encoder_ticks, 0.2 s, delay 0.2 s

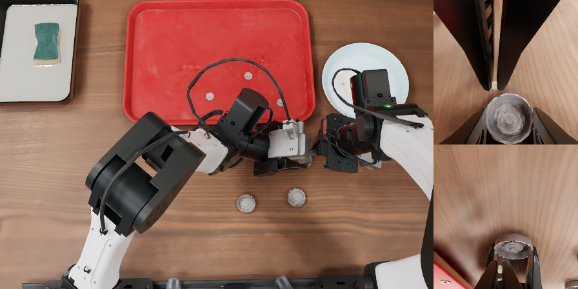R joints 4 93 47 -37 -22 101, 273 -170 41, 10 38 -92, -99 12 -5, 5. L joints -42 126 58 22 45 36, 267 -142 13, -10 -86 -50, -99 10 1, 35. Camera 17 29 913, 30 0 -95, -2 -100 0
2091,3109,2583,1630,1800,3198,5,1576,3485,2713,2295,2563,2455,35

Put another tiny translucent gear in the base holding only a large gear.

2101,3102,2567,1632,1784,3208,0,1576,3485,2713,2295,2563,2455,30
